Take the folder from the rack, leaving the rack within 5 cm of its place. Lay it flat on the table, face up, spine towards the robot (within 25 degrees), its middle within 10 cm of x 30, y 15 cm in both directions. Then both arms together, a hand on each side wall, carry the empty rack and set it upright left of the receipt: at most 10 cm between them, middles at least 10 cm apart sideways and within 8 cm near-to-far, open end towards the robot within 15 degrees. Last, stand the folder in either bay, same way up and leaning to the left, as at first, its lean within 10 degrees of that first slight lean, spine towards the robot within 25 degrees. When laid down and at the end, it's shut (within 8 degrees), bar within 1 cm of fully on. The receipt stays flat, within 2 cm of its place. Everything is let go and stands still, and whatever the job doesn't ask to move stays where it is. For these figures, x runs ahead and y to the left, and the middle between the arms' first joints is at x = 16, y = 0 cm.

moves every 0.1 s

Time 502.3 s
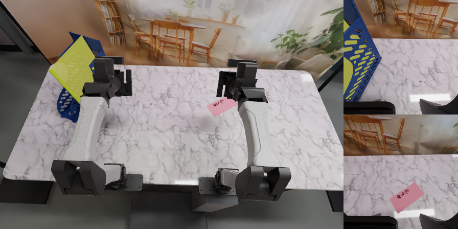C560 R564668373506565575600499493073 L450668374502567574600499499075

L491492503502501500500
L482485505503502499500
L467473510506503498492
L460468513506507498492
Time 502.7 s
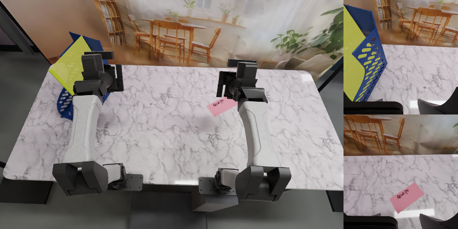C560 R564668373506565575600499493073 L441660377500562579600497503066

L458469515506510498495
L460471515506512497495
L461472515507514497493
L460471516508514497500
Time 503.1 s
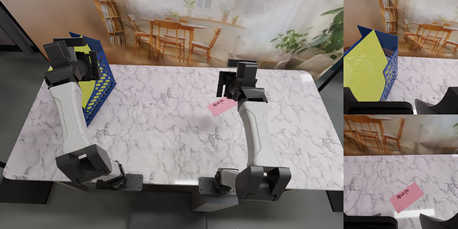C560 R564668373506565575600499493073 L423647382503554584600494500055

L465475514507514497493
L470481513507514497500
L473484512507513497500
L472487512507512496495
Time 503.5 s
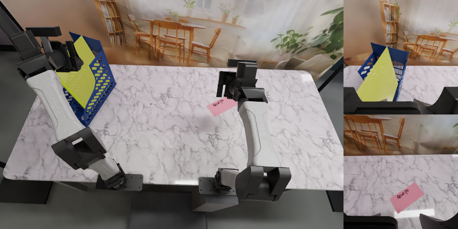C560 R564668373506565575600499493073 L410638386511547588599492492046

L469489511507511496493
L468491511507511496500
L467498510507511495500
L470503510506511495500
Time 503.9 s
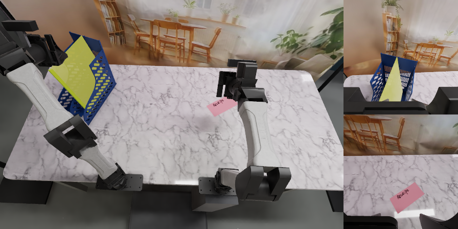C560 R564668373506565575600499493073 L397633389517539590598490486043

L474508508505510495500
L479508507504509496500
L485507505504508497500
L488508504503507497500
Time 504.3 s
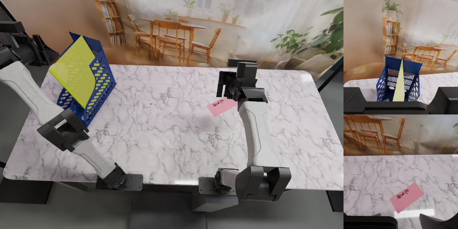C560 R564668373506565575600499493073 L390633391523535591597487480043

L490511504502506497500
L490514504502505497500
L490515503501505497500
L490516503500504497500
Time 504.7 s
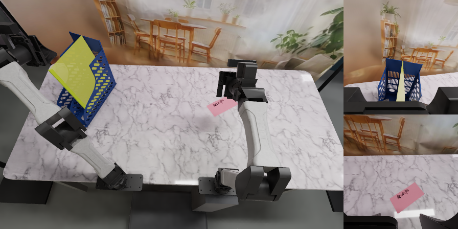C560 R564668373506565575600499493073 L388634391527531591596487476043

L489518503500504497500
L489517503500503497500
L491514503500503497500
L493511503500503498500
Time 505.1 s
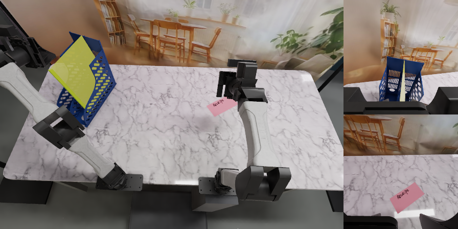C560 R564668373506565575600499493073 L386636392529531591596485475043

L495510502
L496510501
L496510501
L496511501
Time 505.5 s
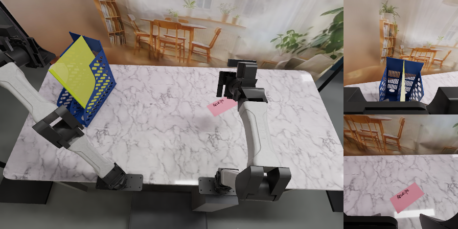C560 R564668373506565575600499493073 L385636392530530590595485473043

L496510502
L498507501
L499504500
hold
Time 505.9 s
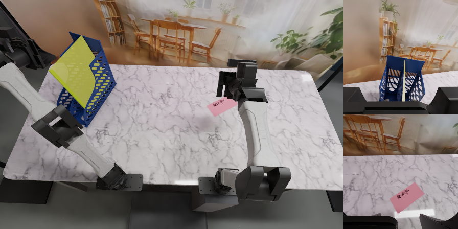C560 R564668373506565575600499493073 L385638392531530590595484472043

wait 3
L503508503498500500500
L505514506496501500500
L508522509494502500500
L508527511492502500500
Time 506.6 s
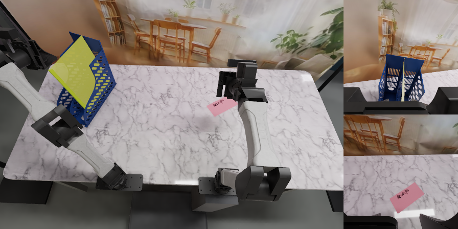C560 R564668373506565575600499493073 L386640393533532589594483471043

L508528512492502500500
L505525510493502501500
L503518507494501502500
L502514506495500503500
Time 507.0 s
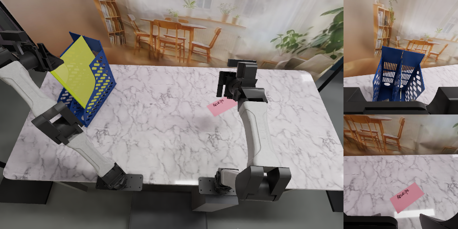C560 R564668373506565575600499493073 L388647395536536586593479469043

L502509507497500504500
L503507507497500504500
L504508507497501503500
L504510507496501503500
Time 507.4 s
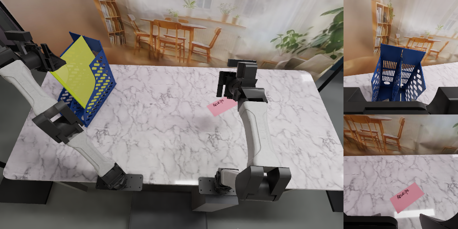C560 R564668373506565575600499493073 L389649396537539584593479469043

L502508506497500503500
L501504504498500503500
L500501503499499503500
L500501503
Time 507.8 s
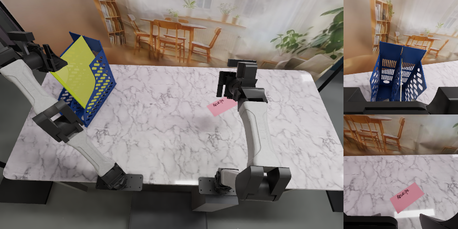C560 R564668373506565575600499493073 L389651397538540583593479468043

L500501503
L501501502
L501501502
hold
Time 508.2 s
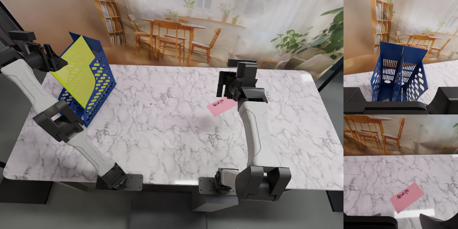C560 R564668373506565575600499493073 L389651397537542583593481469043

hold
hold
hold
L502499499
L502499499
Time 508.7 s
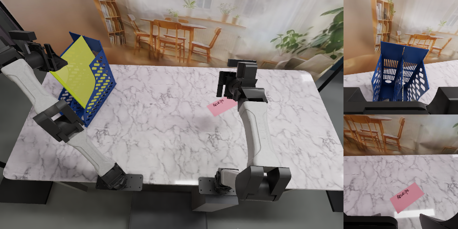C560 R564668373506565575600499493073 L389651398536542583593482469043

L502499499
L502499499500500499460
L502499499500500499460
L502498499500500500474
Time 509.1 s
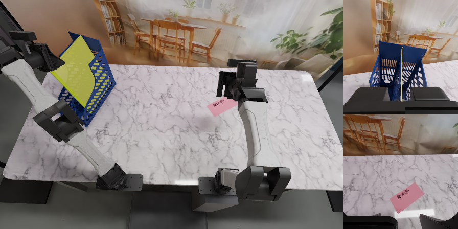C560 R564668373506565575600499493073 L389651398537542583593480469006

L501498499500500500495
L499498498
L499498498
L499498498
L499498498
L499498499
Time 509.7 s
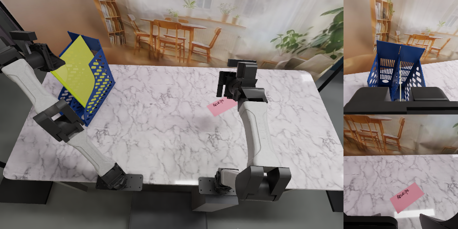C560 R564668373506565575600499493073 L390652398537542583593480469005

L499498499
L500498500
L499498500
L500498500
L500498500
L500498500
L500498500
L500498500
L500498500
L500498500
L500498500
L501488495502500501496
L503478490503500502496
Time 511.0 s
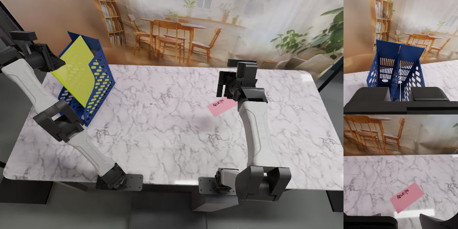C560 R564668373506565575600499493073 L390651397537542583593479469005

L504463478507499504496
L502451468512498506496
L504444461514498505496
L508447462514499503496
